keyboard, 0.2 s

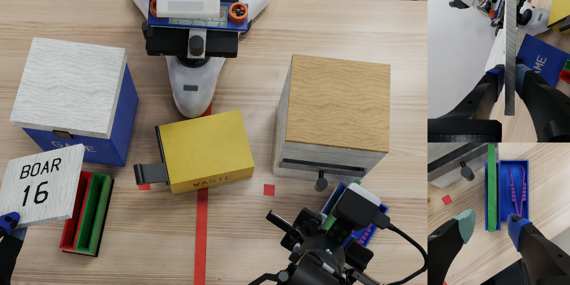R 167 745 131, 33 81 49, 82 0 -57, 33. L -248 666 128, 55 14 83, 30 89 -35, 9. Camera 903, 0 94 33, 100 0 0

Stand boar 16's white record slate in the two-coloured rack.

L> d3 f3 s1 k5 q5 l3 x9
